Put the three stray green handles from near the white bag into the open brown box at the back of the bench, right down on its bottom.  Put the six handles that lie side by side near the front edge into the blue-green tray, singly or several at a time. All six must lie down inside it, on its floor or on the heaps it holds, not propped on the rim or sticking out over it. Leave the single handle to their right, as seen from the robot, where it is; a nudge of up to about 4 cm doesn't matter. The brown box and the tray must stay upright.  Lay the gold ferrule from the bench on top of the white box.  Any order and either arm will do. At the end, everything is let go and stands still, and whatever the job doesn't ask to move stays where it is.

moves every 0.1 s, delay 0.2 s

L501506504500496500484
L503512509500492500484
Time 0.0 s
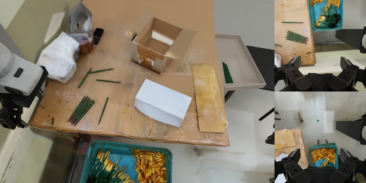C559 R579629274501600500479500402085e554545158 L428631307498600500478499402085e403544193

L506528520500484500487
L509538527500477500500
L511549535500471500500
L512552538501468500500
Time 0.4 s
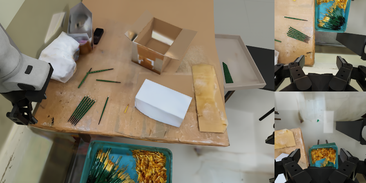C559 R579629274501600500479500402085e554545158 L429638312498600499496499400069e406541201

L512553540501467500500
L512553539501467499500
L512552540501467499500
L512552540501467500500
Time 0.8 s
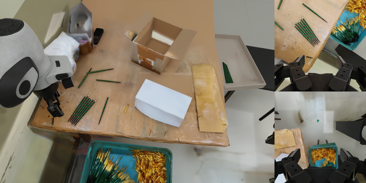C559 R579629274501600500479500402085e554545158 L434660327499600499543500410069e413537228

L511547536500471501500
L510542532500474500500
L506527523500482500500
L503518515501489500500
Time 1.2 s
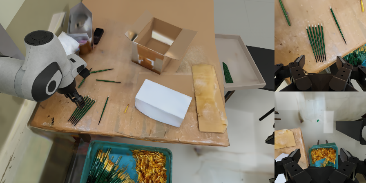C559 R579629274501600500479500402085e554545158 L439681342500600499579500438069e416542255

L502506506500495501500
L500502501
hold
hold
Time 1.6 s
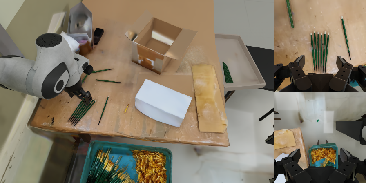C559 R579629274501600500479500402085e554545158 L441687347500600500587500450069e417547264

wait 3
L500505501
L500509501
L500520502
L500527503501500499500
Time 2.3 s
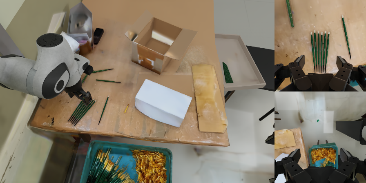C559 R579629274501600500479500402085e554545158 L440687347499600499587500450069e417547265

L500531504
L500530504
L500520503
L500513502
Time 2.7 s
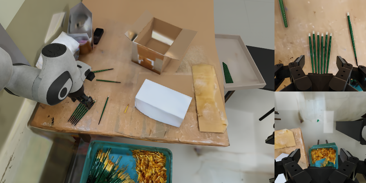C559 R579629274501600500479500402085e554545158 L440699348500600499587500450069e417552273

L500506501
L500504501
L501503501
L500502501
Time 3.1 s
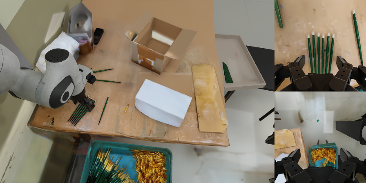C559 R579629274501600500479500402085e554545158 L440704348500600500587500450069e418555277

L500501501501501500460
L500501501501501500460
L500501500500500500460
L500501500500500500460
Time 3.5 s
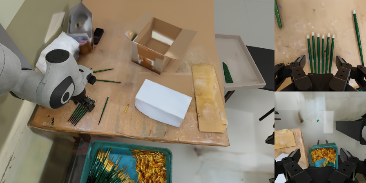C559 R579629274501600500479500402085e554545158 L440705348500600500586500450061e418555277

L500500501500500500460
L500500501500500500463
L500501500500500500466
L500501500500500500467
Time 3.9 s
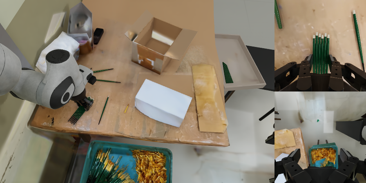C559 R579629274501600500479500402085e554545158 L440705348500600500586500450033e418555277

L500501500500500500467
hold
L500495500
L500488500
L500479499
L500473498
L500476498
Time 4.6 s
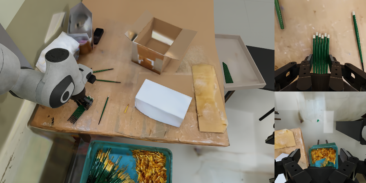C559 R579629274501600500479500402085e554545158 L440702349500600500586500450033e418554276

L500482499
L500491499
L501496498
L500499498
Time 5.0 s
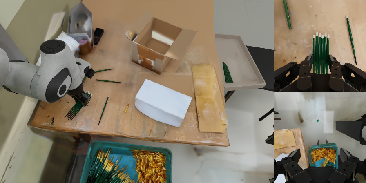C559 R579629274501600500479500402085e554545158 L440694349500600500586501450033e418550270

hold
hold
hold
hold
hold
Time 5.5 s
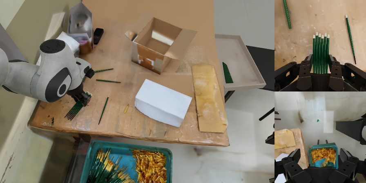C559 R579629274501600500479500402085e554545158 L440694348500600500586500450033e417550270

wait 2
L502498494
L504496487500499499490
L508492470500497499490
L510490459500496499490
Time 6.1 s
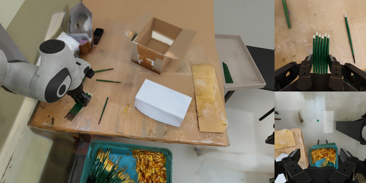C559 R579629274501600500479500402085e554545158 L441693347500600500586500450033e417549268

L514491445500495499490
L517492441500494499490
L517501438500494499490
L518507440500495499490
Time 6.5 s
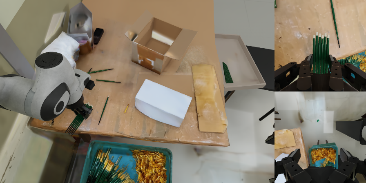C559 R579629274501600500479500402085e554545158 L445690329502600499589498455033e418543256

L517520444500495499490
L518528447500494499490
L518539455500494498490
L518546460500495498490
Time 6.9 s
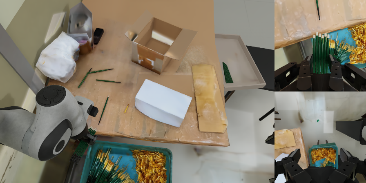C559 R579629274501600500479500402085e554545158 L452694304502600499593497462033e421541248

L518553472500496499490
L518557478500496499490
L519560490500496499490
L517562497500497499490
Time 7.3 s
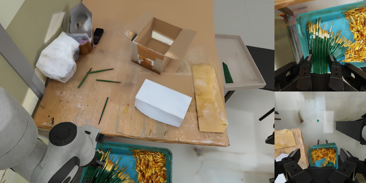C559 R579629274501600500479500402085e554545158 L458714287504600498595495469033e432551264

L516558506
L515555508501498500490
L510544509
L507536507
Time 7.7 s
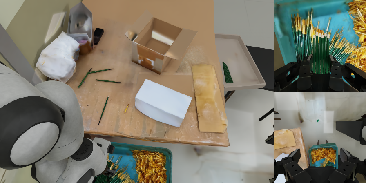C559 R579629274501600500479500402085e554545158 L465738286506600498596494473033e448574283

L503522505
L501515503
L500508501
L500506501
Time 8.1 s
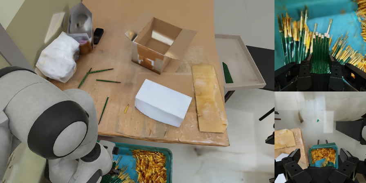C559 R579629274501600500479500402085e554545158 L468751288506600498596494474033e453588289

L500503502500500500518
L499502501500500500518
L499502501500500500518
L500502500500500500512
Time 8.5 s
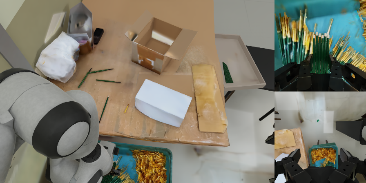C559 R579629274501600500479500402085e554545158 L468752288506600498596494474036e453590289

hold
hold
hold
hold
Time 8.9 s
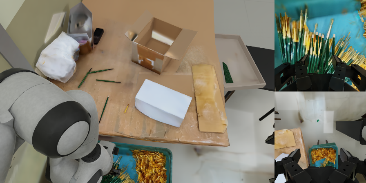C559 R579629274501600500479500402085e554545158 L468752288506600498596494474051e453590290

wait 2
L500494499
L500487499
L500469496500501500469
L501456494500501500469
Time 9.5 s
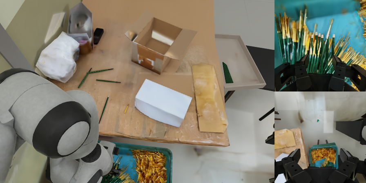C559 R579629274501600500479500402085e554545158 L468752288506600499596494474051e453588289

L503443495501501500472
L504438497501501501481
L506437506501501501491
L508438515501501500500
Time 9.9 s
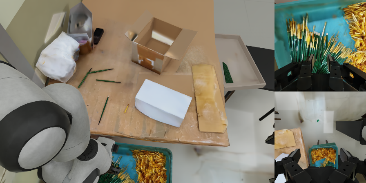C559 R579629274501600500479500402085e554545158 L469733287507600500596494472024e448571279

L509445528501502500500
L508450534
L511456541501502501500
L514460545502502501500
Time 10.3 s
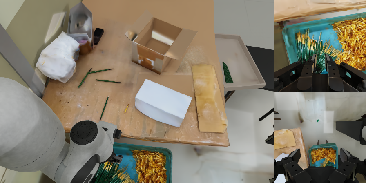C559 R579629274501600500479500402085e554545158 L473709296507600503595494470020e438550260

L512470551502502502500
L513475554501502503500
L516482558501501502500
L517487559501501502500
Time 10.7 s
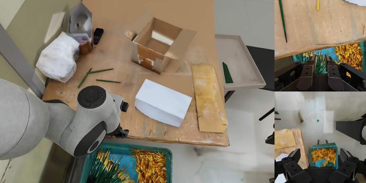C559 R579629274501600500479500402085e554545158 L479693316506600506594496467020e433545253

L515495553501502502500
L512498547501502502500
L508499530
L505500518
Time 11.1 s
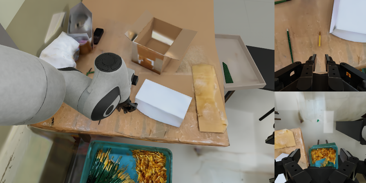C559 R579629274501600500479500402085e554545158 L486688339504600509594500466020e437549260

L501500506
hold
hold
hold
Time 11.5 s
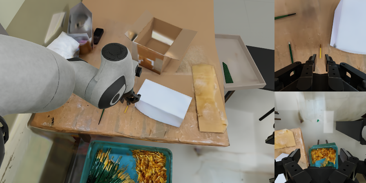C559 R579629274501600500479500402085e554545158 L488688346503600509594501465020e439552264

hold
hold
L500504499
L500508499
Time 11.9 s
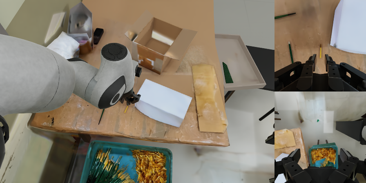C559 R579629274501600500479500402085e554545158 L488688346503600509594500465020e440553265

L500518499
L500525500
L501528500501501500500
L501527501
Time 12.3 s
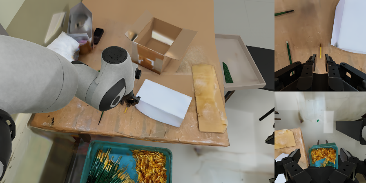C559 R579629274501600500479500402085e554545158 L487693345503600508594500465020e441554266

L501518501
L501513501
L501505502
L501504501
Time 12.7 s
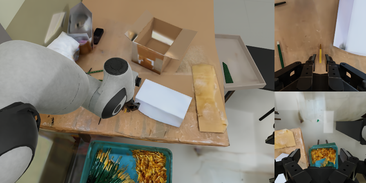C559 R579629274501600500479500402085e554545158 L487703345503600509593501464020e444559271

L500503501
L500502501
L501501501501500499480
L501501501501500499480
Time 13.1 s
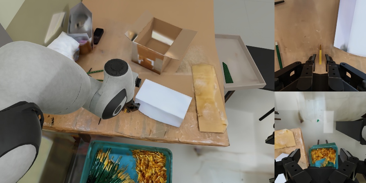C559 R579629274501600500479500402085e554545158 L487704345503600509593501464020e445560271

L500501500500500500483
L500501500500500500493
hold
hold
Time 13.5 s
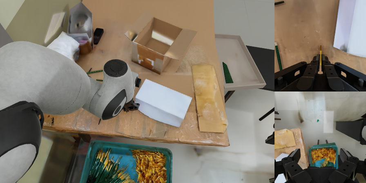C559 R579629274501600500479500402085e554545158 L488704345503599510593500464004e445560272

L500494500
L500488500
L499470500
L499457499
L499450498
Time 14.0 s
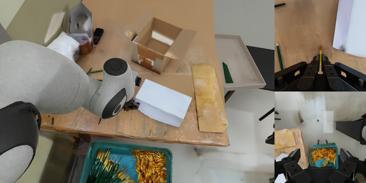C559 R579629274501600500479500402085e554545158 L488701346504599510593500464004e444558270

L499453498
L499468498
L499480499
L499493499
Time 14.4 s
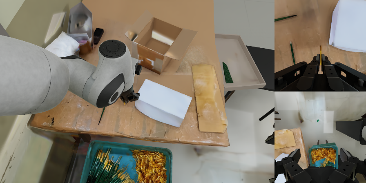C559 R579629274501600500479500402085e554545158 L488682346504599510593500464004e437550262

L499498499
L499498499
hold
L500498500
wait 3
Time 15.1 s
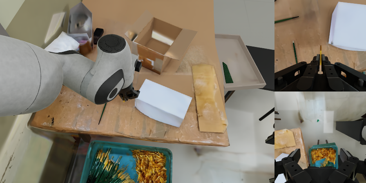C559 R579629274501600500479500402085e554545158 L488679345504599510593500464004e436548260

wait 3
L505498501500503500496
L509497503500506500496
L522493507499513500496
L530491511499519500496
L541491515499525500496
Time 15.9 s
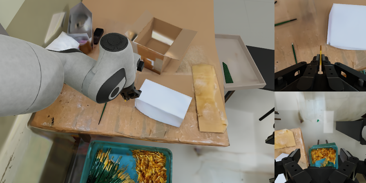C559 R579629274501600500479500402085e554545158 L490678346504599510590501457004e436549260

L544492515499529500496
L540501514499526500496
L534508513499521500496
L522517509499515500496
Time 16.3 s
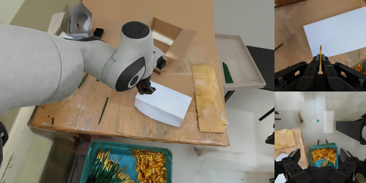C559 R579629274501600500479500402085e554545158 L504674350506600508572501430004e440552264

L516520507499509499496
L507516503500504499496
L503512502
L501506500
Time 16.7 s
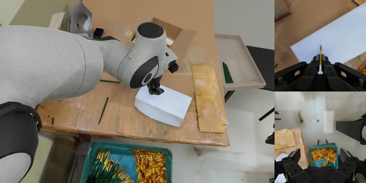C559 R579629274501600500479500402085e554545158 L515681354507600505553500415004e446560271

L501504501
L502502501500501500516
L501502501500501500516
L501501501500500500515
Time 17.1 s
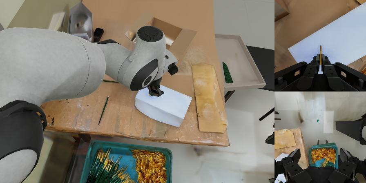C559 R579629274501600500479500402085e554545158 L515683354507600505553501415004e446561272

L501501501500500499506
hold
hold
hold
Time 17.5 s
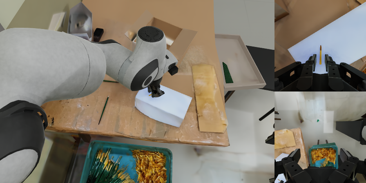C559 R579629274501600500479500402085e554545158 L515683354507600505552501415020e446561272

hold
hold
hold
hold
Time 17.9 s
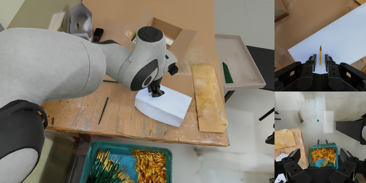C559 R579629274501600500479500402085e554545158 L515683354508600505552500415020e446561272

L499495501
L498491501500501500500
L489483506499505501500
L482479510499508502500
L470482521499513502500
L463488525499517503500
L457502528499520503500
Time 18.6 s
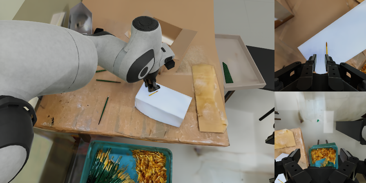C559 R579629274501600500479500402085e554545158 L512678357508600504547500411020e444559272

L456511530499521503500
L458521529499521503500
L459524530499520503500
L467522525499517503500
